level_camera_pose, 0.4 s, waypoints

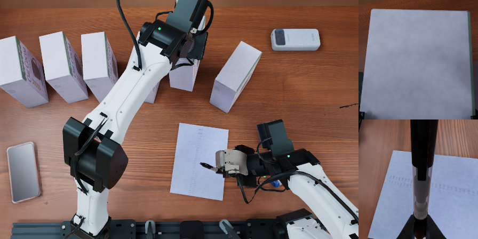R 107 828 128, -74 68 -1, 1 2 100, 10. L 16 693 441, 14 83 54, 97 -1 -24, 61. Camera 911, -1 95 31, 100 1 0
R527707282426568499501502600010 L504673360514583554597499476061

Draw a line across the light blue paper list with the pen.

R526710284467594501543514589000 L504674360514583555597500476020
